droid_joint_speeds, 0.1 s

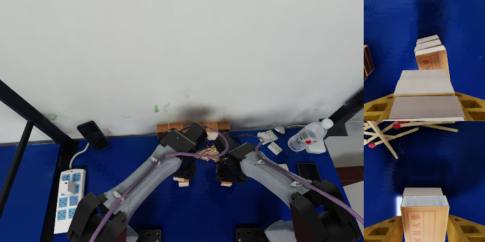R joints 27 89 47 -49 0 35, 210 -121 30, -1 -1 -100, -14 -99 1, 37. L joints -39 90 70 -70 0 -29, 209 60 122, 0 0 -100, -17 -98 0, 36. Camera 23 53 846, 47 0 -88, -2 -100 -1

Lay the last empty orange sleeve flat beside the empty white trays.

[0.01, -0.07, 0.11, -0.17, -0.02, 0.01, 0.67, 0.00, 0.00, 0.01, 0.00, 0.00, 0.00, 0.67]
